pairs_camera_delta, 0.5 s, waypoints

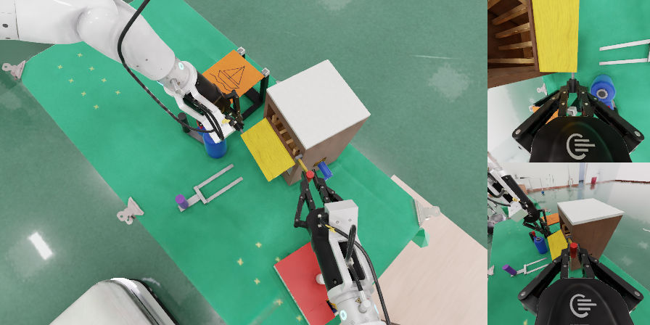R 137 30 677, -15 -75 64, 99 -15 6, 17. L -17 -100 835, 45 26 85, -80 55 25, 17. Camera 895, 0 -34 -94

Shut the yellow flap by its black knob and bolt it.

R: position x=+0 y=+0 z=+0 rotation rx=-0.1 ry=+0.0 rz=+0.1 grip=-17 | L: position x=-7 y=-5 z=-21 rotation rx=+0.1 ry=+0.0 rz=+0.0 grip=-17
